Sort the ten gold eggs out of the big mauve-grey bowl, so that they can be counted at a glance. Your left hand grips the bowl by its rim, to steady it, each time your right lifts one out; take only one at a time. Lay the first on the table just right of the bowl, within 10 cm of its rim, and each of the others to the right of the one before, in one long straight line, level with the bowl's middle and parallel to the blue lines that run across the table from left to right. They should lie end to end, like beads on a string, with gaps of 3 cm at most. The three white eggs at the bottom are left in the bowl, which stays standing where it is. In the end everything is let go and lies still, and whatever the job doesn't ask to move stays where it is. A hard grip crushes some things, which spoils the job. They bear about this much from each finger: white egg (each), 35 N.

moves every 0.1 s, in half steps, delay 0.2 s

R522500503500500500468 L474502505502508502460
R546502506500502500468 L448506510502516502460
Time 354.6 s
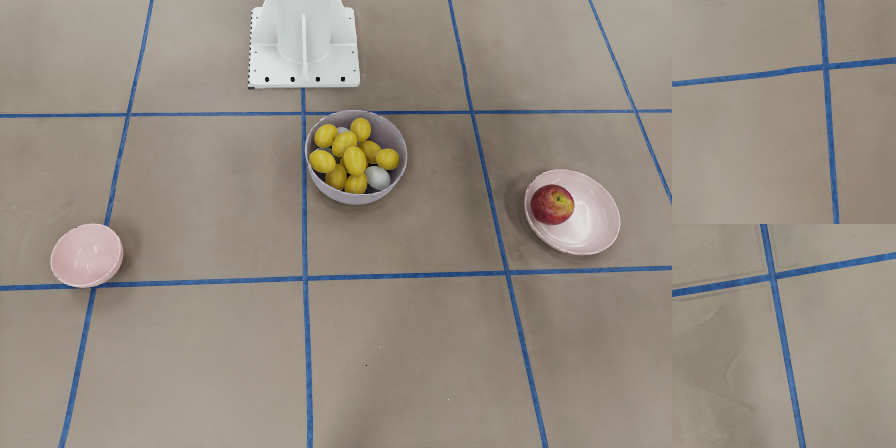C565 R295658346494599510401493513088 L703647360512599504401512503087

R592502512498504498468 L397510521506536506460
R629504516496504498490 L353514529508554510490
R665504522494506496481 L318516538507572514460
R687504525494508496500 L294518543509586516460
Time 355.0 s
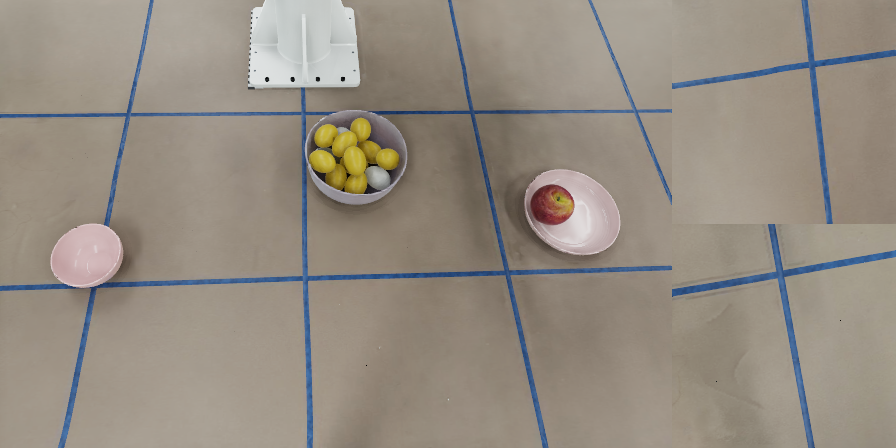C565 R302658346494599510401493514059 L696648361511599504401510513064

R699506527494510494500 L282520546509600520475
R707506527494510494500 L276520548509608520476
R709506529494510494500 L274520548507616522480
R711506530494512494500 L272520550505622524491
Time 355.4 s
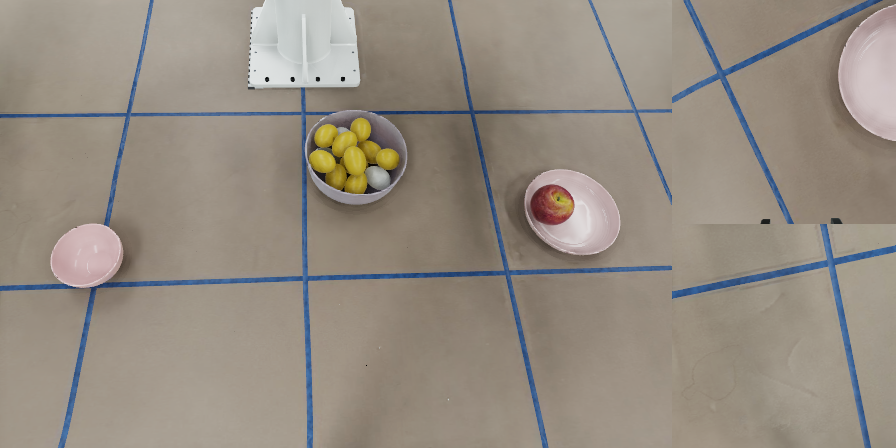C565 R328659349496600507402495518056 L668651367505600505415501553028

R713504528492512494500 L270520550503626526500
R713504528492512494500 L270520550501630528500
R713504528492512492500 L270520550497632528500
R713504528492512492500 L270520550495632528500
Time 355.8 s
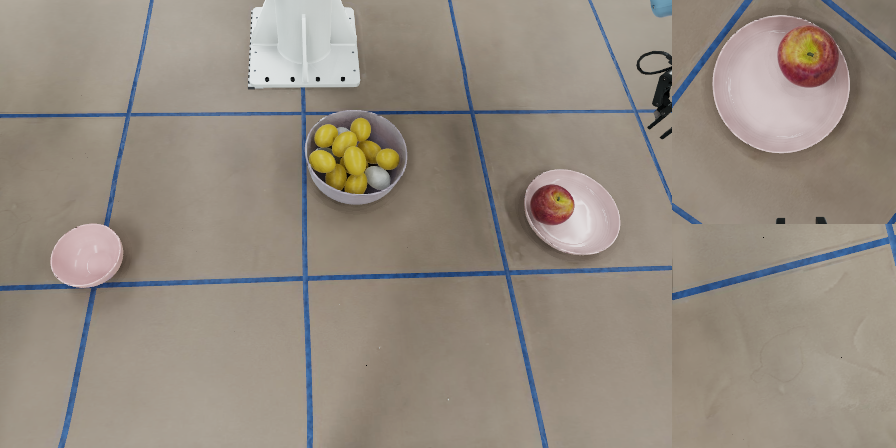C565 R350660352499600505403497523056 L644653372498600506447494585024

R713504528492512492500 L270520550493632530500
R713504530492512492500 L270520550489632530500
R713504530492512492500 L270520550487628529500
R713504530492512492500 L270520550485626529500
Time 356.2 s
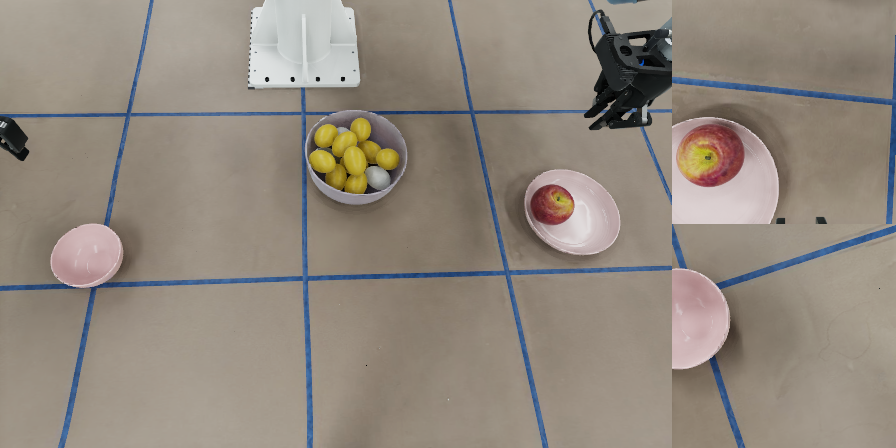C565 R375661355502600502404501527056 L616656377490599508500492600024

R713504530494512492500 L268522548483620527500
R713504530494512492500 L268526546483616527500
R713504530494512492500 L270536538481608525500
R713504530494512494500 L272546532481602525500
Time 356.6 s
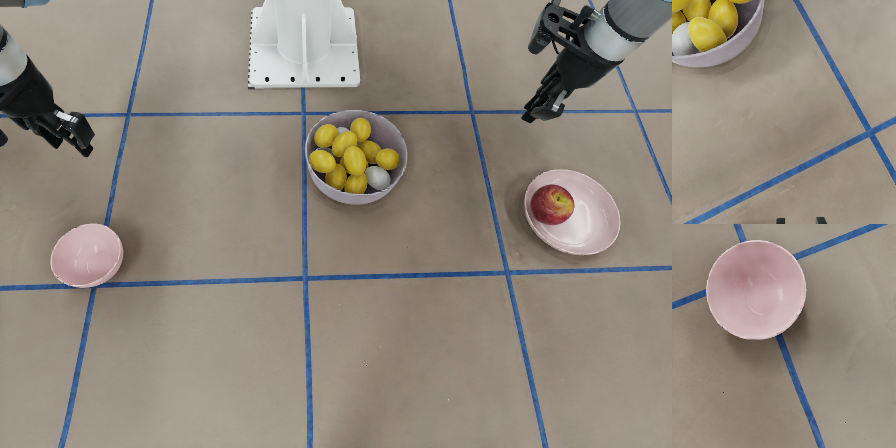C565 R403662359505600499406505533056 L585659383482598509556503583024

R705504529494510494500 L283562522481588523500
R697506527496508494500 L291574515483576519500
R663504523496506496500 L325570508487554513500
R633504518498506496500 L358562506492534510500
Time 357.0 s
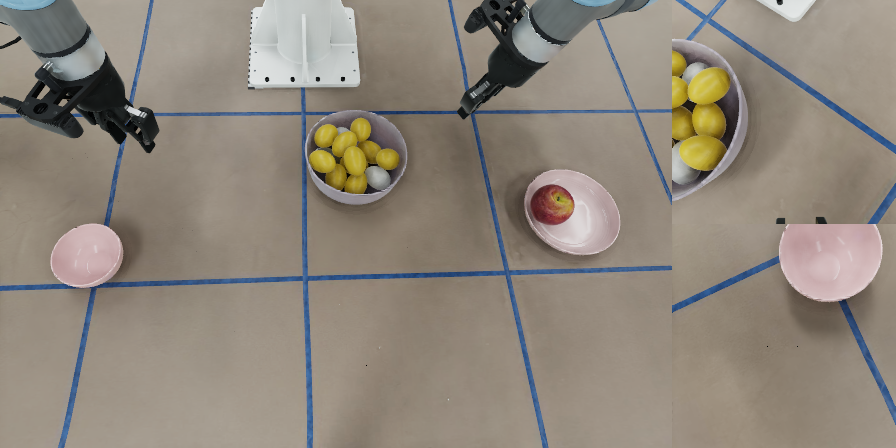C565 R425662362508600496407508536056 L562665386477597509580514558024

R589502514 L404544504496520506500
R556500509 L440528501498510502500
R530500505 L468516501
R514500503 L484508499
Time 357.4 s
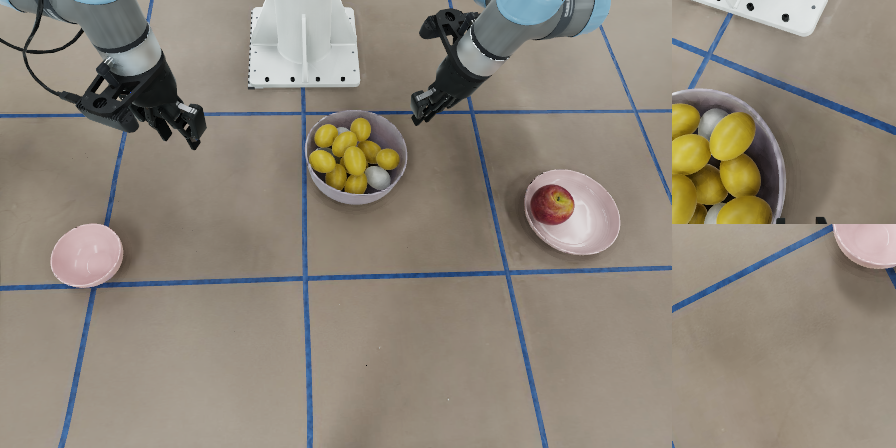C565 R440662364509599495408510538056 L546672386474596510587519546024

R506500500 L492504500
L496502500
hold
hold
